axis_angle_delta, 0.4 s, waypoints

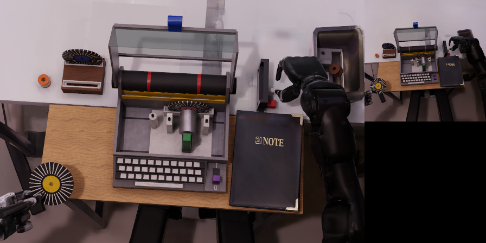R 596 -248 65, -1 53 -85, 99 -8 -6, 24, tips -28 91 161, -33 138 175, -34 100 113, -51 109 108, -69 116 101. L 355 263 74, 34 -94 -4, 39 18 -90, 3, tips -11 118 149, -9 152 144, 8 124 97, 22 122 94, 44 125 93. Camera 157 -28 1267, 28 -1 -96, -2 -100 0

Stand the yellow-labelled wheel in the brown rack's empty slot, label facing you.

right position: 0.0 0.0 0.0; rotation: 0.26 0.95 -0.17 0.1; gripper: 2.1; index: 0.0 0.0 0.0; middle: 0.0 0.0 0.0
left position: 1.0 3.4 2.6; rotation: 0.28 -0.64 -0.72 26.3; gripper: 0.0
